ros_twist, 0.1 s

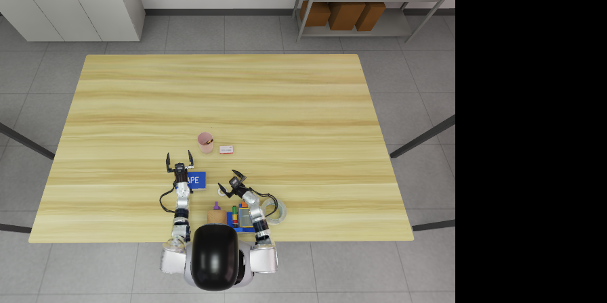R 336 -24 63, 69 64 -33, -70 71 -8, 84. L 427 192 131, 97 17 15, -19 98 8, 84. Camera 14 -26 1101, 40 0 -92, 0 -100 0

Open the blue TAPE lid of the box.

right_twist: {linear: {x: 0.000, y: 0.000, z: 0.000}, angular: {x: 0.00, y: 0.00, z: 0.00}}
right_gripper: {position: 0.084}
left_twist: {linear: {x: -0.128, y: -0.020, z: 0.003}, angular: {x: -0.07, y: 0.32, z: -0.17}}
left_gripper: {position: 0.071}
